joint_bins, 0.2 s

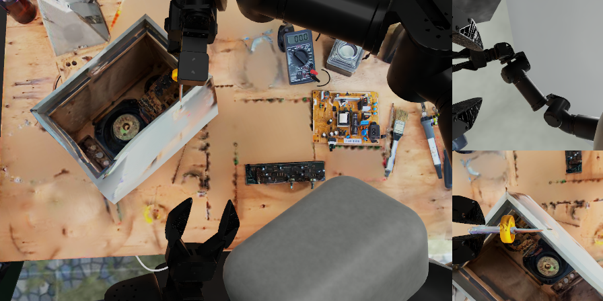R joints -77 -14 84 -61 16 -22 74, 528 10 232, 4 17 -99, 38 91 17, 12. L joints 9 36 -46 -82 -52 -55 69, 234 62 294, 62 -53 58, -33 -84 -42, 70. Camera 154 64 1204, 17 -6 -98, -35 -94 0

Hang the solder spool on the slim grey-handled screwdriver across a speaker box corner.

128 129 128 130 128 127 127 0 128 128 128 128 128 128 128 193
